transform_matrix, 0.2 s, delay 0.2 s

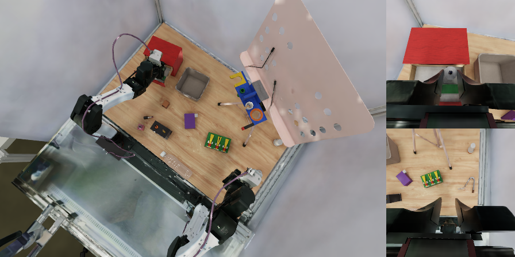R 222 -313 286, 74 0 -67, 1 -100 0, 36. L 470 320 142, 89 18 -41, 20 -98 1, 34. Camera 170 -107 1087, 13 8 -99, 60 -80 1
right matrix: 0.673 0.006 0.740 0.222 0.004 -1.000 0.004 -0.313 0.740 0.000 -0.673 0.286; gripper: 0.036
left matrix: 0.402 0.205 0.892 0.470 0.089 -0.979 0.185 0.320 0.911 0.005 -0.412 0.142; gripper: 0.034

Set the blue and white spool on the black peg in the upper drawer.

right matrix: 0.672 0.006 0.740 0.222 0.005 -1.000 0.004 -0.313 0.740 0.001 -0.672 0.286
left matrix: 0.405 0.205 0.891 0.472 0.086 -0.979 0.186 0.320 0.910 0.001 -0.414 0.125; gripper: 0.000
